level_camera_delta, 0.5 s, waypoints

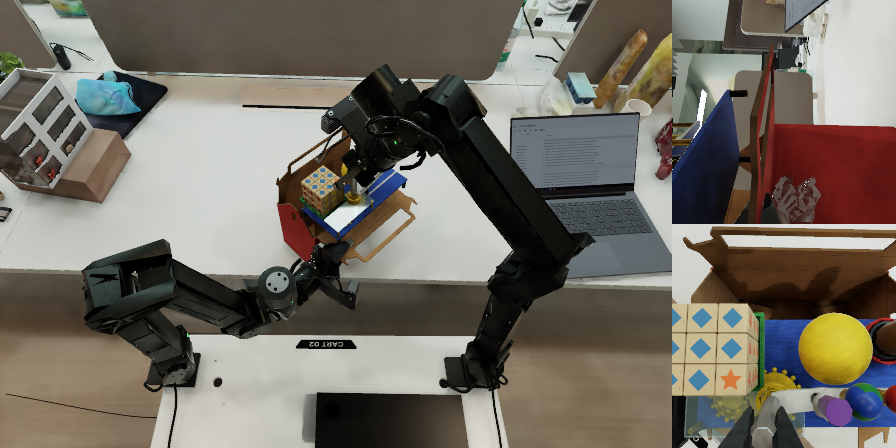R 42 541 445, -34 87 35, 71 -1 71, 12. L 35 703 387, 70 0 71, 2 100 -1, 2. Camera 869, 1 85 53, 100 -2 0

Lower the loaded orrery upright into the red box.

R492489507504501505488 L512498488501498500498
